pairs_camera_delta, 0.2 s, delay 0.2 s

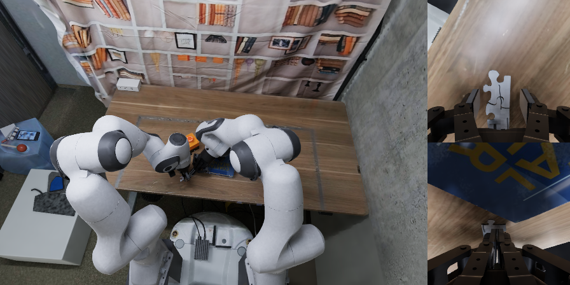R -104 151 1319, -60 69 40, 52 72 -46, 1. L -152 165 1301, -2 55 84, -50 -73 46, 44. Camera 1219, 1 -54 -84

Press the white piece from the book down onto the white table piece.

R: position x=-2 y=+2 z=+6 rotation rx=-0.1 ry=-0.1 rz=+0.1 grip=-1 | L: position x=+1 y=+0 z=+2 rotation rx=+0.4 ry=+0.5 rz=-0.3 grip=-34
